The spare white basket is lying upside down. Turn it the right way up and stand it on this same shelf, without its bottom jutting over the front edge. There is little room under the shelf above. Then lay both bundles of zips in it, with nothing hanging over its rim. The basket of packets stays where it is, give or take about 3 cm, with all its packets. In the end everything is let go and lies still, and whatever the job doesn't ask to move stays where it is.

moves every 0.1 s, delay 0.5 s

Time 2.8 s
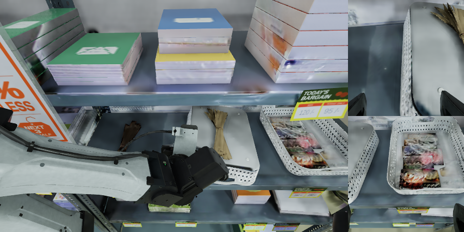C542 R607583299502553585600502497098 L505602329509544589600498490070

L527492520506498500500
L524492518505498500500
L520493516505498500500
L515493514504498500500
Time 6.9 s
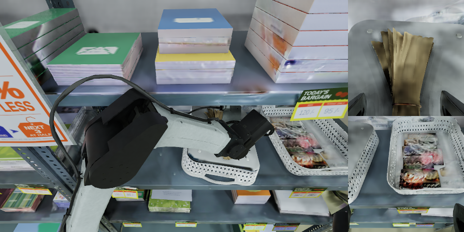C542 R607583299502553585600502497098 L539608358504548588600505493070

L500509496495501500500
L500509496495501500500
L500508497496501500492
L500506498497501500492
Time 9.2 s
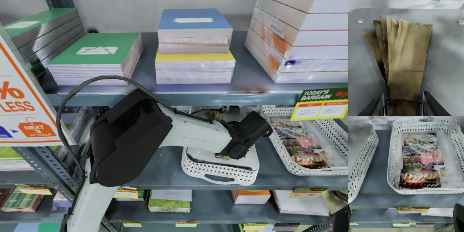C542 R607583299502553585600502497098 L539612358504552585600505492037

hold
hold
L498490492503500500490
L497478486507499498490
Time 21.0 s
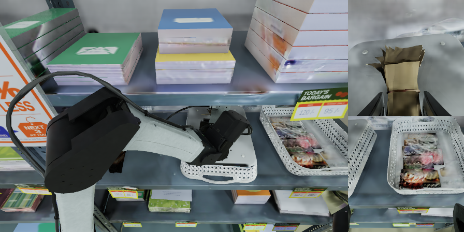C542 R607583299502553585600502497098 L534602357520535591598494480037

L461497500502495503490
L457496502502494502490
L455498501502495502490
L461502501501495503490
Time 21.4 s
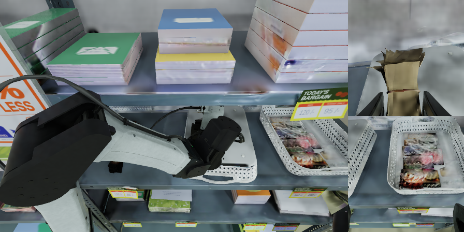C542 R607583299502553585600502497098 L525596352517525595599496484037

L460502501501496503490
L459503500500496503490
L462506499500497504490
L463510500498498503490
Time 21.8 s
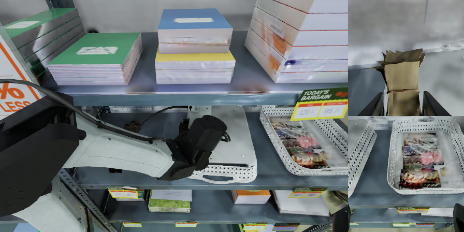C542 R607583299502553585600502497098 L515593351513523596599496488037

L464518501496499504490
L465521501495500504490
L466526501493500504490
L468531501491501503490
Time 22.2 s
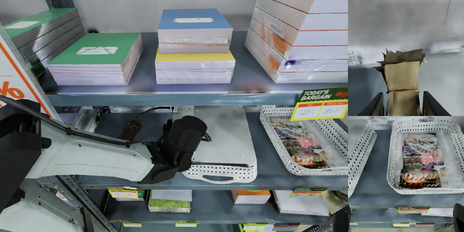C542 R607583299502553585600502497098 L504593351508523597600497492037

L470534500490502504490
L472541501489502504490
L475545501488503503490
L480542501488503502490
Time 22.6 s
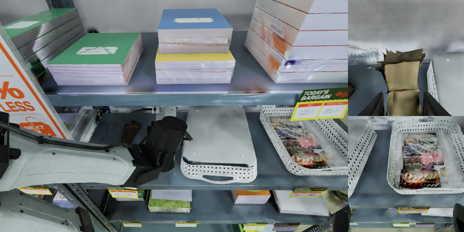C542 R607583299502553585600502497098 L492594352503524597600497498037

L488546504488503501490
L495551506487503501490
L498547504488503500490
L499541504490503499490
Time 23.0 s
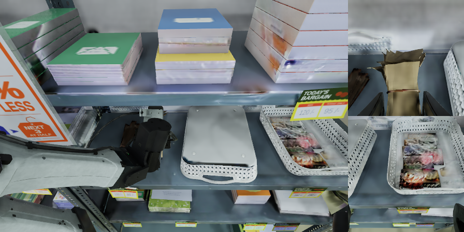C542 R607583299502553585600502497098 L481602353500531595600498500037

L501532505492502497490
L500532506492502497490
L501529506493501497490
L502517505496501497490
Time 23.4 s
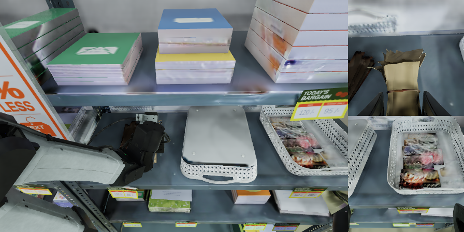C542 R607583299502553585600502497098 L476614355499542591600502501037

L504513506498501497490
L503511507498501497490
L502513507498500497490
L501513506497500497490
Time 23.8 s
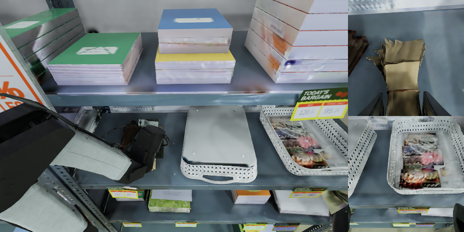C542 R607583299502553585600502497098 L475624356499551586600503499037

L501513506498500497490
L501513506498500497490
L501514506497500498490
L501510505498501498490
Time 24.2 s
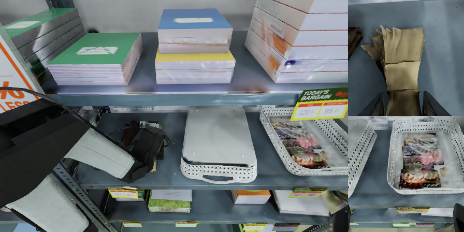C542 R607583299502553585600502497098 L475628356500554584600502499037

L501507504
L500506502
L500506502
L500506502499500499526
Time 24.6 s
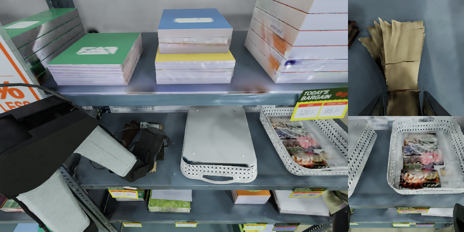C542 R607583299502553585600502497098 L475631357500556583600502499037

L499506502499500499526
L499505502499500499519
L500504501
L501502500
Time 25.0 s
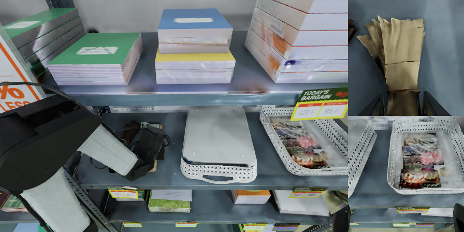C542 R607583299502553585600502497098 L476632358500557582600501499037

hold
hold
hold
hold
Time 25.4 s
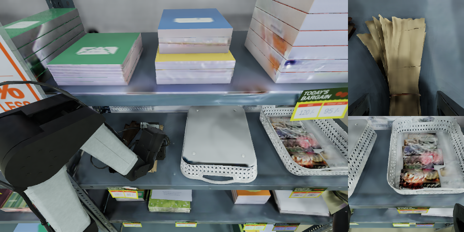C542 R607583299502553585600502497098 L475633358501557582600500499061

hold
L500492501505501500500
L500484501509501500500
L501472498515502499500
L499464492518503499500
L504454477518504494506
L512445466517505489506
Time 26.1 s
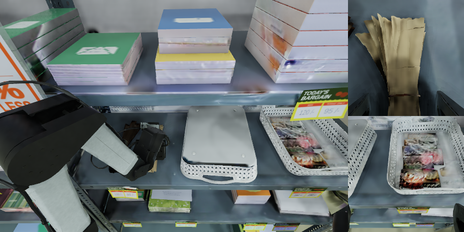C542 R607583299502553585600502497098 L476633358501557582600499499061

L517455459513504485506
L516473458507501483500
L509495463501498486500
L506503464499496486500
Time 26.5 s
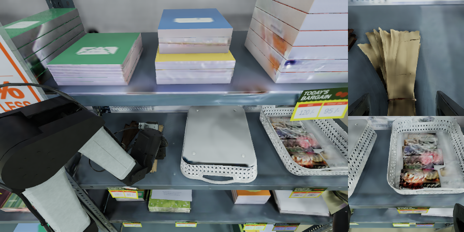C542 R607583299502553585600502497098 L476628357505548587600496496063

L506503463499496485500
L504502466499495486500
L504500466500495484505
L504498466500494482505
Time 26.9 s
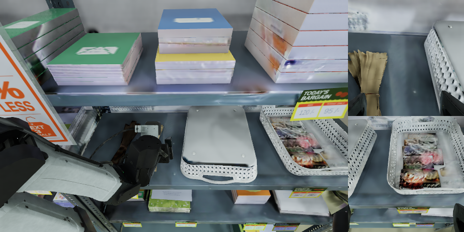C542 R607583299502553585600502497098 L486613346521533592597479485070

L501500469500494484500
L504498471500493481500
L506499472500493479500
L502502479500493484500
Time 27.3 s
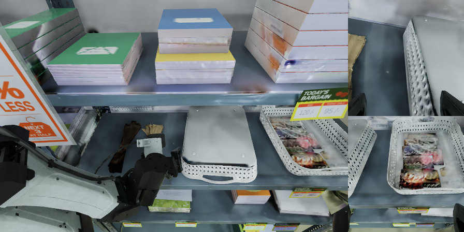C542 R607583299502553585600502497098 L492613336528531591593466483070

L505500484500492482500
L510497486500491478500
L519498485499492474500
L524496486498493471500
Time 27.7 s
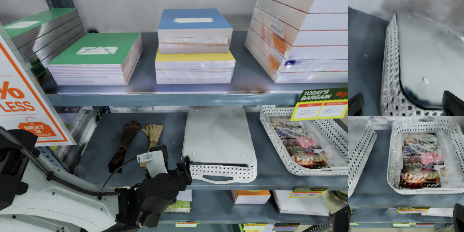C542 R607583299502553585600502497098 L500612323535525590583448482074

L523495492498491470500
L523496495497491470500
L524498497497491471500
L523499497497492471500
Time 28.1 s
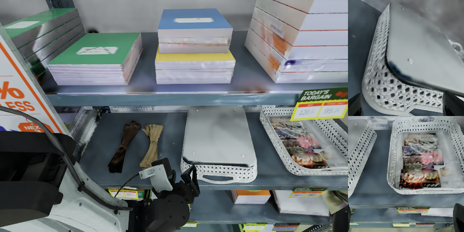C542 R607583299502553585600502497098 L504615317537522590576437485074

L523501497497492472500
L523502497496493473500
L523502497496493474500
L520503497496494476500
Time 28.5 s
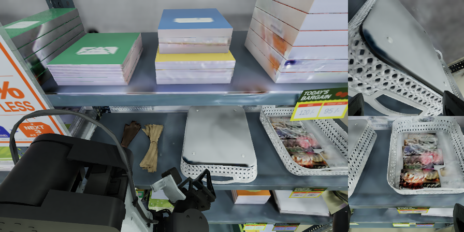C542 R607583299502553585600502497098 L516616313538514591554416491074

L512504497497495483500
L508505497498495487500
L507505497498495489500
L507506497498496491500
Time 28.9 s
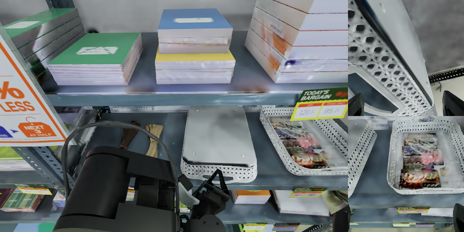C542 R607583299502553585600502497098 L527617313536507593527404497074

L505507497498497494500
L502507498499497496500
L503508497499497497500
L503509497499497498500
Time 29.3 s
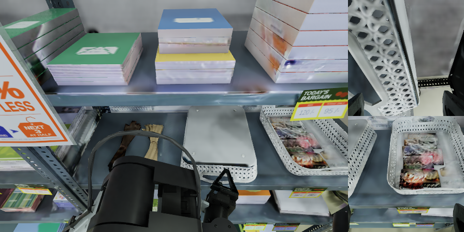C542 R607583299502553585600502497098 L534618312534503594505400501074

L503508497499497498500
L501507497
L498508497
L496508497500499504500
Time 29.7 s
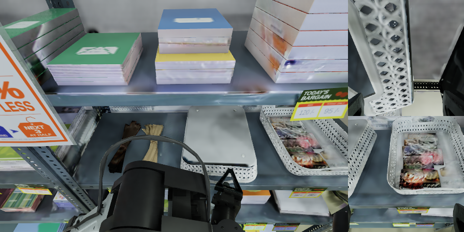C542 R607583299502553585600502497098 L537618312533501595494400503074

L496508497501499504500
L496508497501499505500
L496508497501499505500
L496505497501499506500
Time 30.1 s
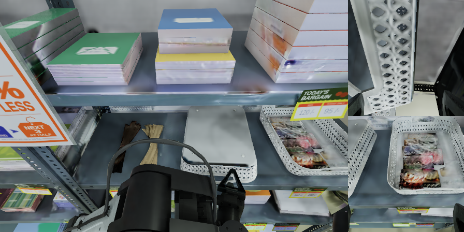C542 R607583299502553585600502497098 L540618312531500595487401504074

L497503499501499505500
L497503500500500504500
L498503500500500504500
L498503500500500503500
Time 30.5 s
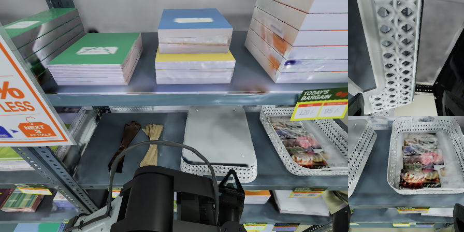C542 R607583299502553585600502497098 L540619312531499595485401504074

L498503500
L498502500
hold
hold
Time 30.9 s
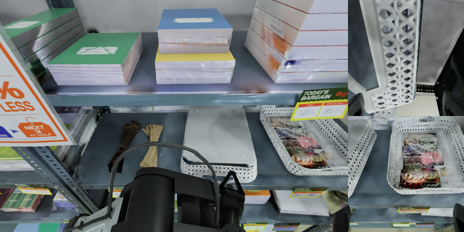C542 R607583299502553585600502497098 L539620311530500595487401504074

hold
hold
hold
L497498507500498499500
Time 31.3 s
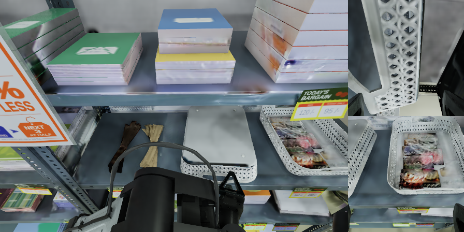C542 R607583299502553585600502497098 L539620311530500595489401504074

L494498514500496499500
L491498521500494499500
L489498526500493499500
L491498521500494499500
L492498518500495499494
L493498516500495499494
L493498515500495499500
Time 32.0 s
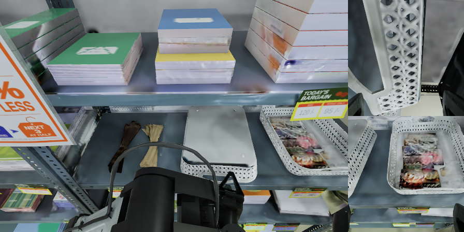C542 R607583299502553585600502497098 L538621312529500596490401503074

L493498515500495499500
L494498513500496499500
L494498513500496499500
L495498512500497499500
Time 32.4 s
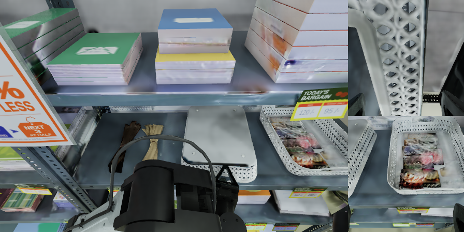C542 R607583299502553585600502497098 L536621318524501597490401503071

L495498512500497499500
L495498512500497499500
L495498511500497499500
L497498508
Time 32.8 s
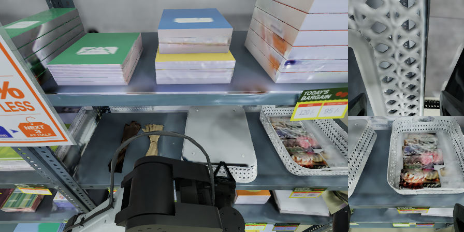C542 R607583299502553585600502497098 L534621321520501598491400503069

L498498506
L499498505
L499497505
L499497505
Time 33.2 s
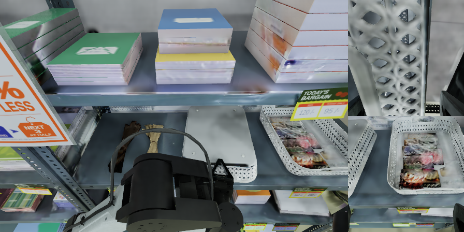C542 R607583299502553585600502497098 L533621323518501598490400502069

L499497504
L500497503
L501497501
L501497500
L501497500
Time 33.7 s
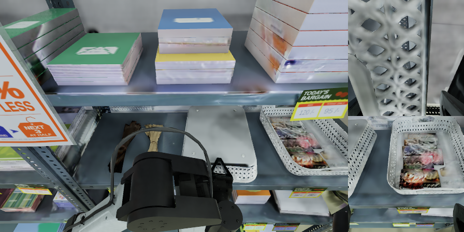C542 R607583299502553585600502497098 L532621324517501599491400502069

L501498500
L501498500
L501498500
L501498500
L501498500
L501498500
L501498500
L501498500
L501498500
L501498500
L501498500
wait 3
L500499500500500499460
L500500500500500500460
L500500500500500500476
L500500500500500500478
L500500500500500500478
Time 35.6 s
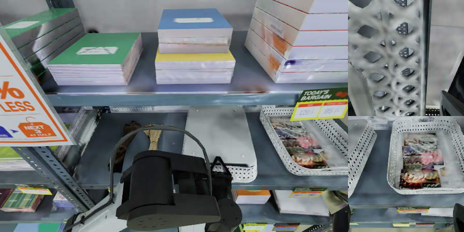C542 R607583299502553585600502497098 L532621325516501599490401502069

L500500500500500500478
L500488500
L500476500
L501459499501499504490
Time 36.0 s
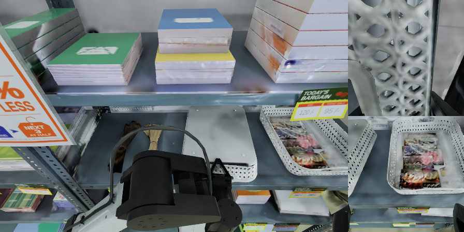C542 R607583299502553585600502497098 L532621325516501599490401502048

L501449499501499508490
L501458497502498517490
L502469496503497525490
L504481495503496530490
L505485495503496532490
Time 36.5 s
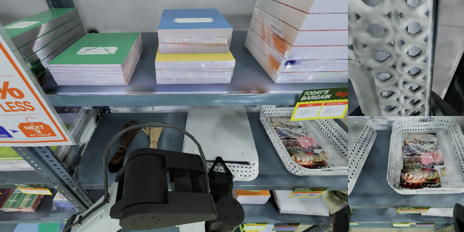C542 R607583299502553585600502497098 L532618325516501599490400502048

L505482494503497530490
L505479493503497528490
L504482493503498523490
L504486494502498519490
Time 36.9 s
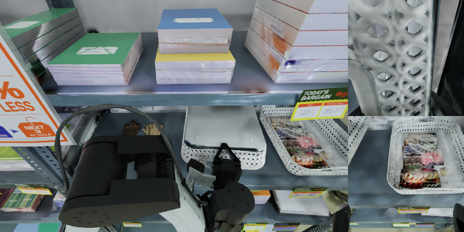C542 R607583299502553585600502497098 L533601325514500599498400500048

L502492494504498535490
L502495495506499552480
L501497495507500568483
L498505496508499581483
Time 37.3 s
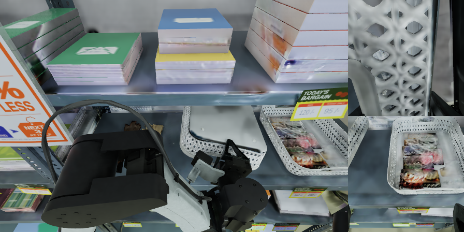C542 R607583299502553585600502497098 L534597325511501599521402498048

L497512497508498590483
L496519498509497597490
L494524499509496600490
L493524500509495599490
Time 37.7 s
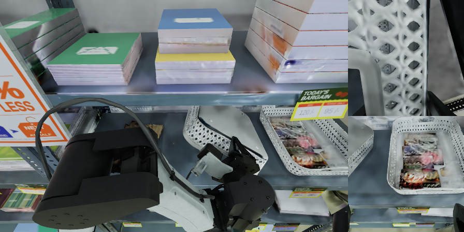C542 R607583299502553585600502497098 L536591324511499599546411494043

L495521499509497595490
L497518499508498591490
L498517499508499589490
L498517499508499588490
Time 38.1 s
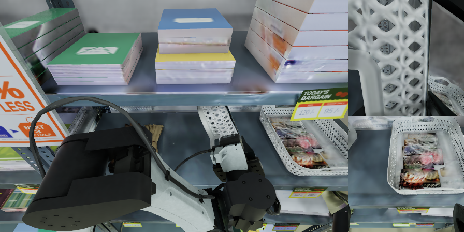C542 R607583299502553585600502497098 L537587323514498599585449487043

L498525493507500570490
L497534488505501553490
L496546482504501540490
L496550477503502533490
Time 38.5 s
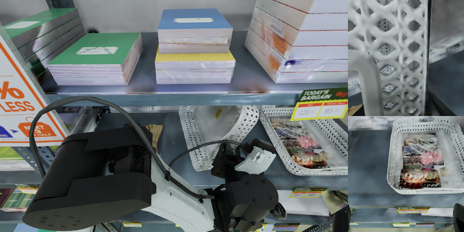C542 R607583299502553585600502497098 L536589323511500599590543490043

L496541478503502524490
L495539478503502521490
L493539479503501520490
L492536481503501517490
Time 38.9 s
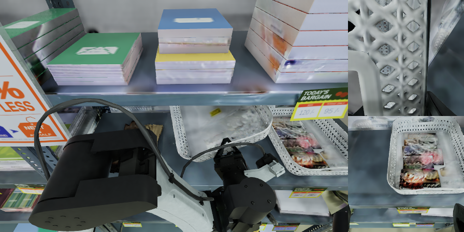C542 R607583299502553585600502497098 L536593322511501599546588494043

L492541483502501516490
L492541486502500513490
L492539488502499511490
L492537491502499507490
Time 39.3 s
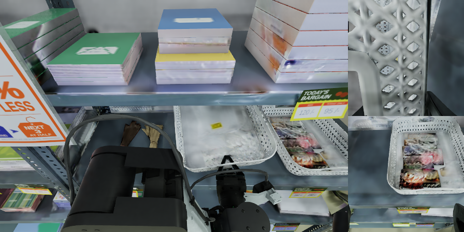C542 R607583299502553585600502497098 L536605316514502599521598495043

L493531494501499503490
L494525496
L496520497
L497517497
